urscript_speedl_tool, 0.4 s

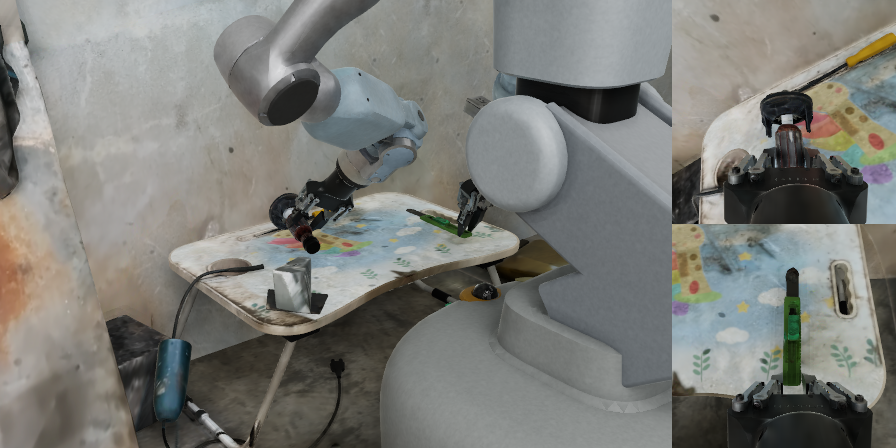R 242 542 1352, -21 94 27, 80 1 60, 23. L -64 521 1315, -53 73 44, 85 40 35, 36. Camera 581, 0 37 93, 100 0 0

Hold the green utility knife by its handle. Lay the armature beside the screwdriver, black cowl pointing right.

speedl(in_tool([0.000, 0.000, 0.000, 0.00, 0.00, 0.00]), a=5) # right
rq_move(255) # right
speedl(in_tool([0.000, 0.000, -0.001, 0.00, 0.00, 0.00]), a=5) # left
rq_move(255) # left
